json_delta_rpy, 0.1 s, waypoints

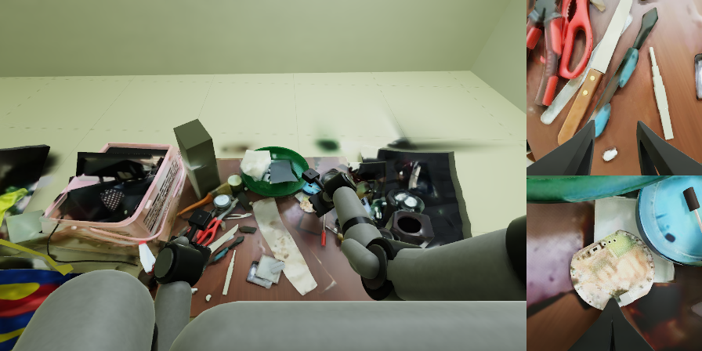R 590 -115 16, 31 23 -92, 59 -81 -1, 0. L 373 223 95, 40 -16 -90, -37 -93 0, 33. Base. Camera 64 58 726, 69 0 -72, 0 -100 0

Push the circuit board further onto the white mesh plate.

{"right": {"position": {"x": 1.9, "y": 2.0, "z": 0.4}, "rotation": {"roll": 0.1, "pitch": 0.3, "yaw": 0.0}}, "left": {"rotation": {"roll": 0.0, "pitch": 0.7, "yaw": 0.0}, "grip": 0.38}}
